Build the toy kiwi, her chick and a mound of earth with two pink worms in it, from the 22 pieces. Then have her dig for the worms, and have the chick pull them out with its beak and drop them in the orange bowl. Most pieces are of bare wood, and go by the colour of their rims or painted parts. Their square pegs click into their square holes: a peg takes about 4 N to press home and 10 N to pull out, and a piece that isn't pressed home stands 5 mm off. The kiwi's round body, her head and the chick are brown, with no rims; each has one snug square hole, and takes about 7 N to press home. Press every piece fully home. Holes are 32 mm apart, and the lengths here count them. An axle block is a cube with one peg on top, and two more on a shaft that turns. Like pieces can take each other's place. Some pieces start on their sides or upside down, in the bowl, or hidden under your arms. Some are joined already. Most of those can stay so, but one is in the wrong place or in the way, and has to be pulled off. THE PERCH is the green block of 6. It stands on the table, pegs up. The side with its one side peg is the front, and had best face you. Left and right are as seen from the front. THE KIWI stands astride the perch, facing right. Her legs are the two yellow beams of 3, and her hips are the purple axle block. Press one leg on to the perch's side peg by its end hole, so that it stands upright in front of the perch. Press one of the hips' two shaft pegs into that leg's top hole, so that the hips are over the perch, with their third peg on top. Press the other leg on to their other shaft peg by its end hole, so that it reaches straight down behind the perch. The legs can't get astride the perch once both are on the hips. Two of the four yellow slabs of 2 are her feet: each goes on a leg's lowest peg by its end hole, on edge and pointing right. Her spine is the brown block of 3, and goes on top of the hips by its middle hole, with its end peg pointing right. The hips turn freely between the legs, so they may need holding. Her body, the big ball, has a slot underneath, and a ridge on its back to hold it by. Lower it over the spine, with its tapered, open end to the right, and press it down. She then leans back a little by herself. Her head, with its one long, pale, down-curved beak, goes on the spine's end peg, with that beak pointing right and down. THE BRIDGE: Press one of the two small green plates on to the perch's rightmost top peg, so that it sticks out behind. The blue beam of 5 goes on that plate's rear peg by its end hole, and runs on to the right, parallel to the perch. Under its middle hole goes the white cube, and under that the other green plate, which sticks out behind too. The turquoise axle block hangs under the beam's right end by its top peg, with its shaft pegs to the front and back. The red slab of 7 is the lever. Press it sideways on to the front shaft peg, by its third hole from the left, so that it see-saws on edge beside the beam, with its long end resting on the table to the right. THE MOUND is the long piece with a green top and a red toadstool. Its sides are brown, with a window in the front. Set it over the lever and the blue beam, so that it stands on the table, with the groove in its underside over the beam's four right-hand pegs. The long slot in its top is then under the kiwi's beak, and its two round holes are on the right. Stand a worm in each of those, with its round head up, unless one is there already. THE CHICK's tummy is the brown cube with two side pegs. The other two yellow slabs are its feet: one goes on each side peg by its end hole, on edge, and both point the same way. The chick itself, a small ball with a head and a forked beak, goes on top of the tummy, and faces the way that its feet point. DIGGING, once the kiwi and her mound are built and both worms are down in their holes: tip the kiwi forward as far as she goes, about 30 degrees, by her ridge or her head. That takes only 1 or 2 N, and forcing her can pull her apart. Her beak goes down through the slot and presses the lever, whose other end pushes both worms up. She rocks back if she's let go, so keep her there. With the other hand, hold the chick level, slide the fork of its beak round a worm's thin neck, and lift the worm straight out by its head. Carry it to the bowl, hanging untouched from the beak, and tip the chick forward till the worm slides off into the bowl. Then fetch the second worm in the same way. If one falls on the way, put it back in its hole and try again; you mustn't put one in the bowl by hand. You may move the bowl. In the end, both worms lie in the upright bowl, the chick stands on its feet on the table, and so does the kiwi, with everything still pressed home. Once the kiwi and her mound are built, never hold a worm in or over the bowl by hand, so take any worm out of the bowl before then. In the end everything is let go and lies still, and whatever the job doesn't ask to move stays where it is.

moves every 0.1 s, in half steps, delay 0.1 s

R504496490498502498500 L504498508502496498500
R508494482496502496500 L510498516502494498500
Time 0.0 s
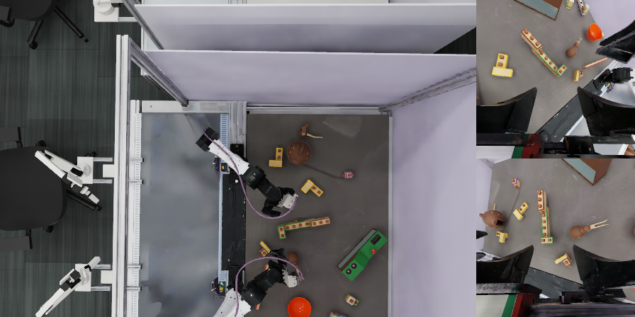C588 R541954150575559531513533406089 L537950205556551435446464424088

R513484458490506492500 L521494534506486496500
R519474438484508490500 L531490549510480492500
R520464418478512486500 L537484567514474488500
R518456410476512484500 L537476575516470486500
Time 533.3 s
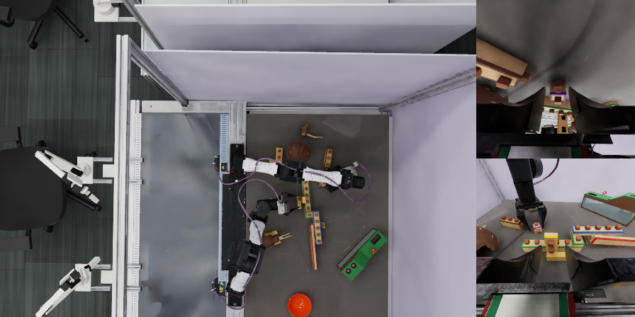C588 R560982211600500509509500400051 L594999234496600501548503412049

L504504502500500494500
L506500500498500492500
L506496500500498492500
L506496500500498492500
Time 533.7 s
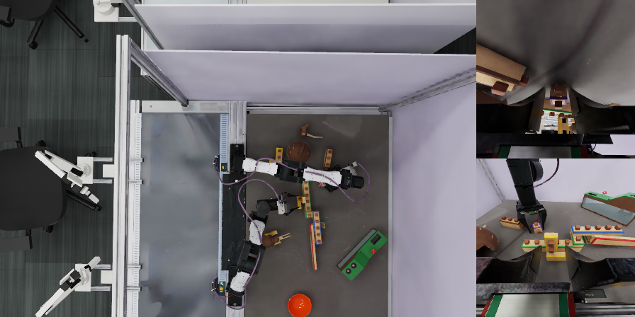C588 R560982211600500509509500400051 L594999235496600501548502412049

L506496500500498494500
L506496500500500494500
L506496500500498494500
L506496500500498494500
L506496500500498494500
L506496500500498494500
L506496500500498494500
L506496500500500494500
L506496500500500494500
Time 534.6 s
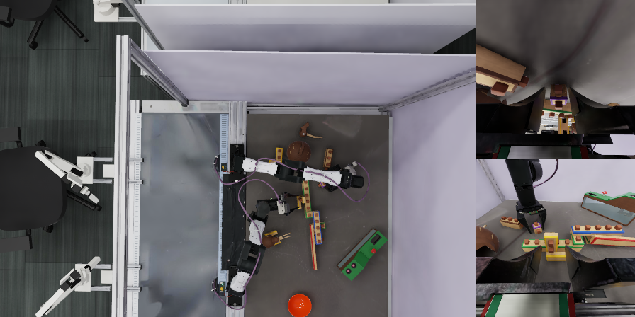C588 R560982211600500509509500400051 L594999235497600500548501412049

L506496500
L506496500
L506496500
L506496500
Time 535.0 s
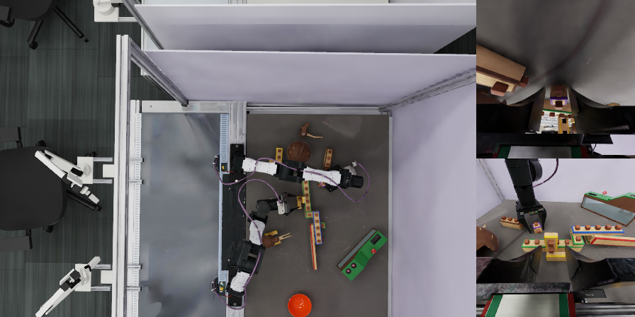C588 R560982211600500509509500400051 L594999235497600500548501412049

L506496500
L504496500
L504496500
L502496500
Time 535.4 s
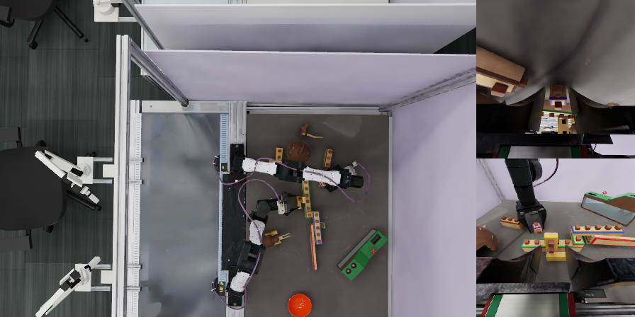C588 R560982211600500509509500400051 L595999234499600500548500412049

L500496502
L498496502502500500460
L498496502502500500460
L498496502502500500461
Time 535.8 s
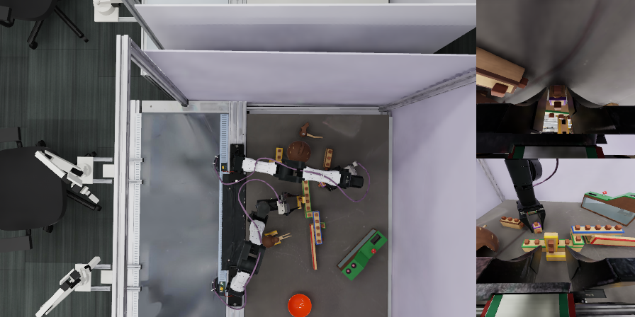C588 R560982211600500509509500400051 L595999234500600499548500412035

L494496502502500502470
L494496502502500502470
L494496502502500502470
L494496502
L494496502
L494496502
L494496502
L494496502
L496496502
L496496502
L496496504
L496496502
L496496502
L496496502
L496496502
L496496502
L496496502
L498496502
L498496502
hold
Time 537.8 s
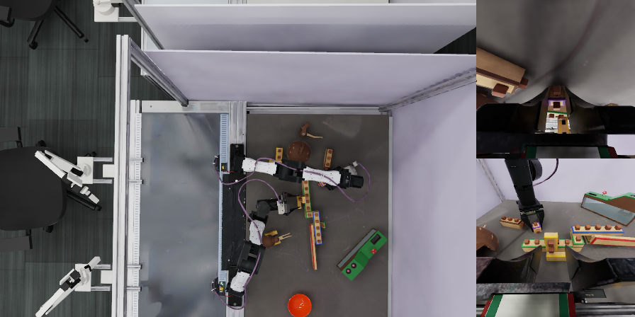C588 R560982211600500509509500400051 L595999235500600500548500412031

hold
hold
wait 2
L502498498
L504498498
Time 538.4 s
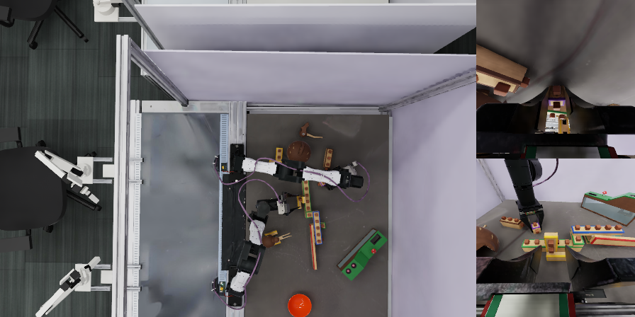C588 R560982211600500509509500400051 L595999235499600501548501412031

L504498498
L504498498
L504492496
L504486496
L504474494
L506460492498502496490
L506448484500510492490
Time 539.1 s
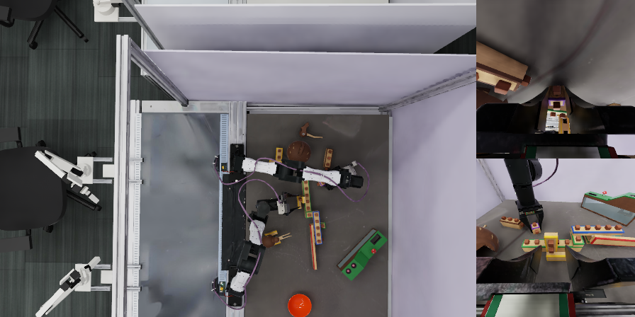C588 R560982211600500509509500400051 L594999235498600501548502412031

L502442476500516490490
L493444460502526488490
L489446444502538484490
L485454434502546482490
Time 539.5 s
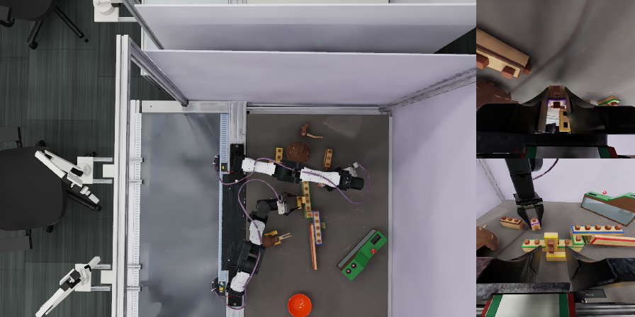C588 R560982211600500509509500400051 L593997233501600502544502410031

L477464432502550482490
L475476438504550484490
L481484442504550482490
L493492458504538484490
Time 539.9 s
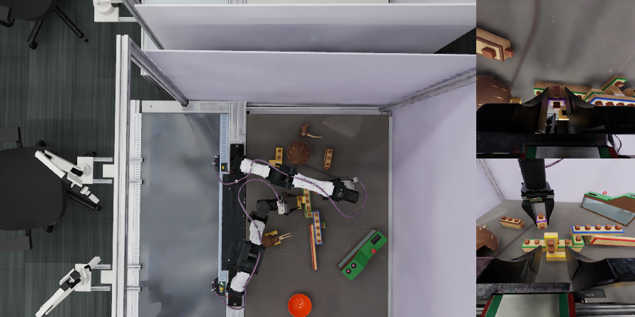C588 R560982211600500509509500400051 L588990224507600502523501403031

L495492462502536484490
L499492466502532484490
L497492466502532486490
L499494470500526488490
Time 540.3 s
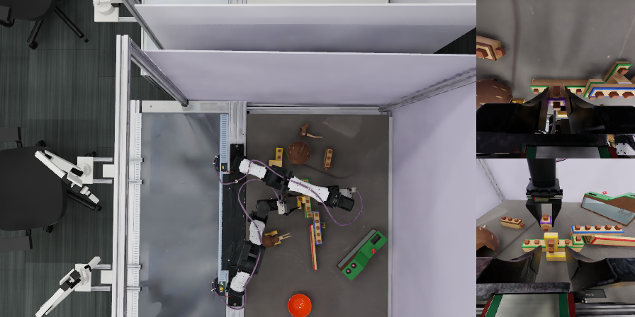C588 R560982211600500509509500400051 L585988219512599503508502400031

L501494470500524488490
L502498476500520488490
L500498476500520490490
L500496474500520490490
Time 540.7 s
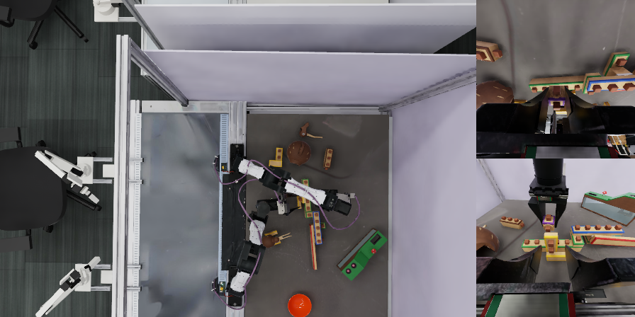C588 R560982211600500509509500400051 L583987216515599502499502400031

L504496474500518490490
L504498476500518490490
L502500478500516490490
L504502480500514492490
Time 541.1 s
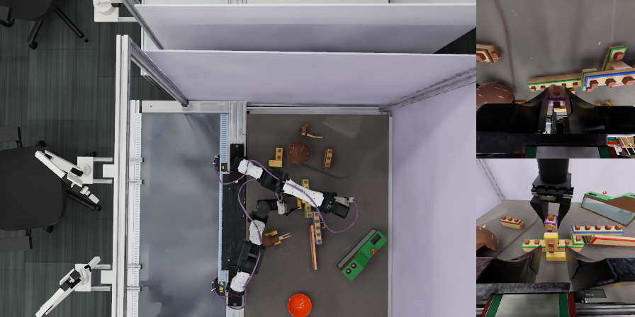C588 R560982211600500509509500400051 L582986214517598502493503400031

L506502482498512492490
L510502484498508492490
L510502486498508494490
L510502488498506494490
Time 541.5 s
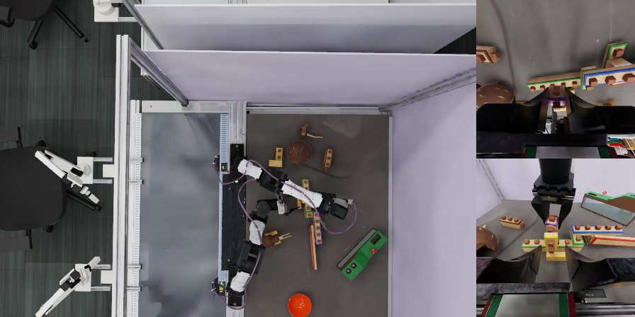C588 R560982211600500509509500400051 L581986214518598502490504401031

L510502488498506494490
L510502486498506494490
L510502486498506494490
L510502488498506494490
L510502486498506494490
L510502486498506494490
L510502486498506494490
L510502486496506494490
L510502486496506494490
L508502488498506494490
L506502488498506496490
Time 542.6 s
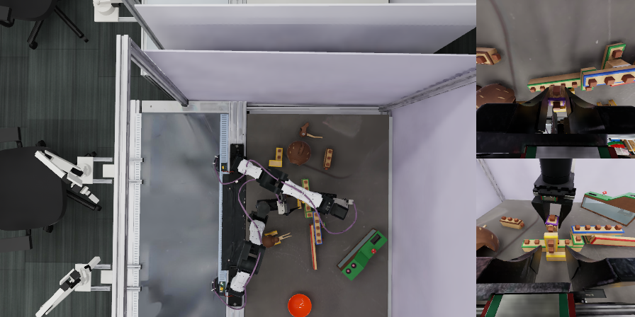C588 R560982211600500509509500400051 L582986213520598501490503401031

L504502490498506496490
L504502490498504496490
L504502490
L504502490
L504502490
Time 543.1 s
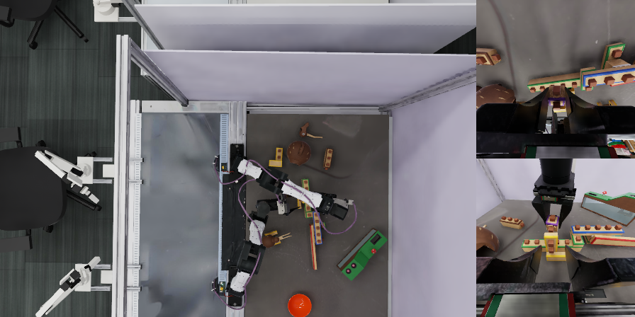C588 R560982211600500509509500400051 L582986213520598501489503401031

L504502490
L504502492
L504500494
L504500494
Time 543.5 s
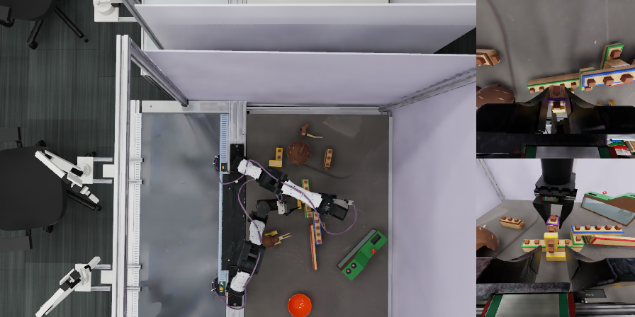C588 R560982211600500509509500400051 L582986213520598501489503401031

L504500494
R504500506 L504500494
R506500508 L504500494
R508500512 L504500494
R508500514 L504500494
R508498514 L502500496
R508498514
R510498512
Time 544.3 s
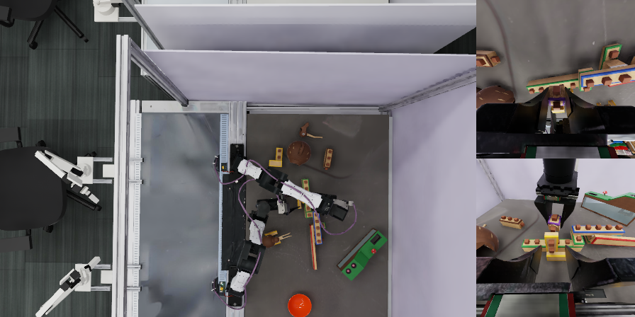C588 R560982212600500509509500400051 L583986212521598500488503401031

R512500512
R516504512
R518508512
R520510514
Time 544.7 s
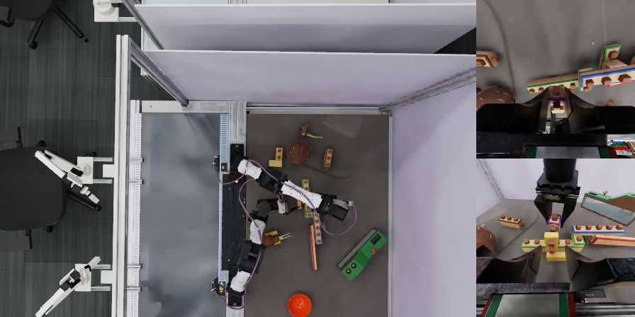C588 R561983212600500509509499400051 L583986212521598500488503401031

R520510514
R518504514
R518502514
R518500514
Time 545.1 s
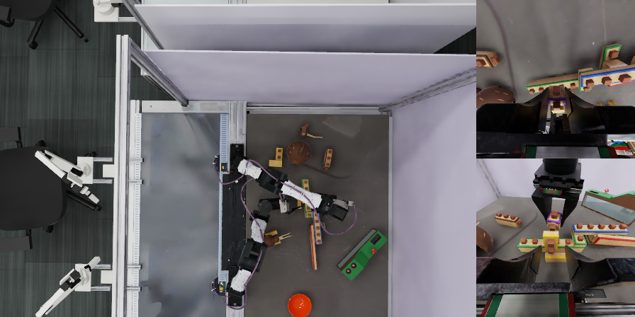C588 R563986212600501509509498400051 L583986212521598500488503401031

R520502516506500496500
R520504516506500496500
R522504514506500496500
R522502514506500498500
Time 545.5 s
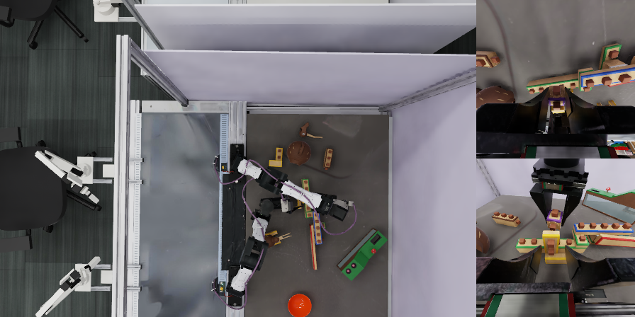C588 R565988212600501509509497400051 L583986212521598500488503401031

R522496514508500496500
R520494514508498496500
R514494514506498496500
R510490512506498498500
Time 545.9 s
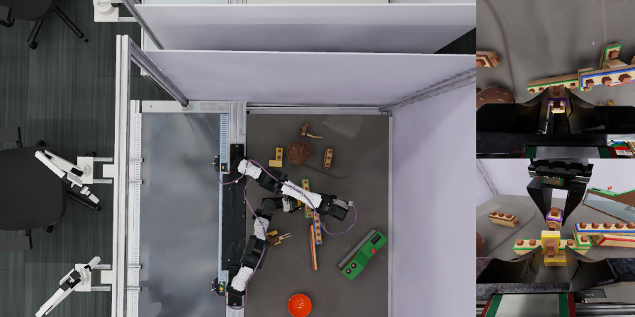C588 R567990212600501508508497400051 L583986212521598500488503401031

R508486512506498498500
R508486512508498498500
R508486512506500498500
R508486512506500498500
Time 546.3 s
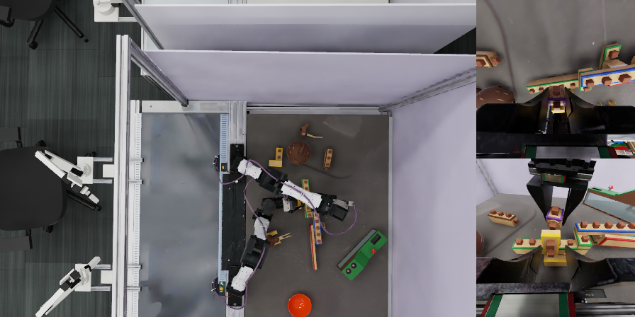C588 R567990212600501509509497400051 L583986212521598500488503401031

R508486512506500498500
R508486512506500498500
R508486512506500498500
R508486510506500498500
R506488510506500498500
R504496504
R504500502
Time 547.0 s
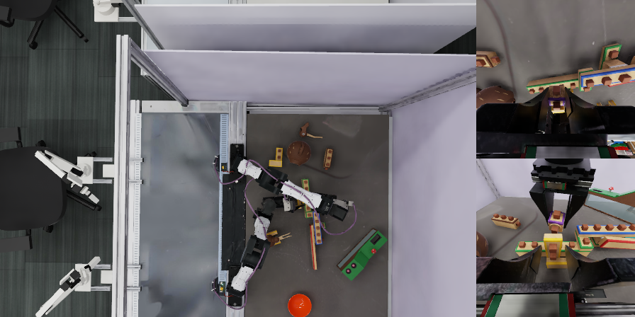C588 R568989213600500509509499400051 L583986212521598500488503401031

R504500502
R504500502
R502500502
R502500504
R502500504
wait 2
R502500502502500500460
R502500502502500500460
R500500502502500500460
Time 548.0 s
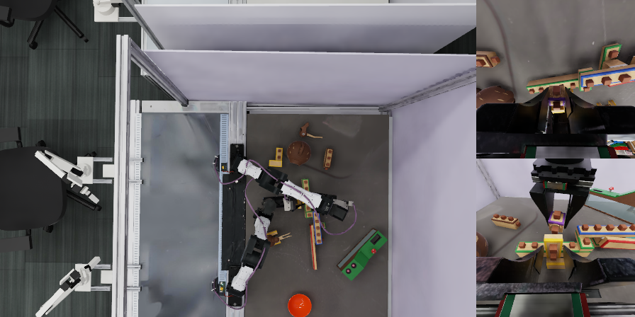C588 R568989213600500509509499400036 L583986212521598500488503401031

R500500502502500500470
R500498502502500500470
R500500500502500500470
R500498502
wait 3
L498506506498502498490
L494510510498502496490
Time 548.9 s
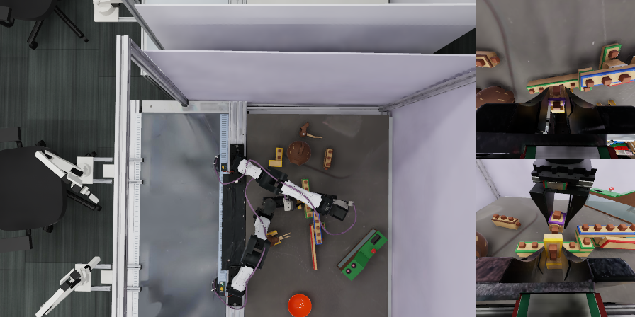C588 R568989213600500509509499400031 L583986212521598500488503401031

L494510512498502494490
L502502510498500492490
L512496504498500492490
L508496502498500494490
